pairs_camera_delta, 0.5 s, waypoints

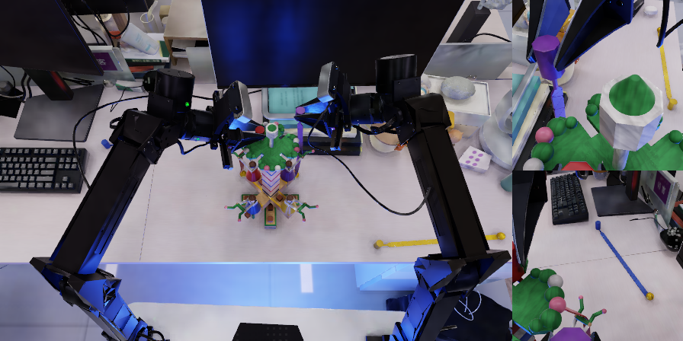R 90 -114 711, -91 0 41, 19 -89 41, 18. L 5 -75 702, 91 5 42, 16 89 -43, 17. Camera 945, -3 -43 -90

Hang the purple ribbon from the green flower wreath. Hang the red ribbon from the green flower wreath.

R: position x=+0 y=+0 z=+0 rotation rx=+0.0 ry=-0.1 rz=+0.0 grip=-13 | L: position x=+1 y=+0 z=+2 rotation rx=+0.1 ry=+0.0 rz=-0.1 grip=-14
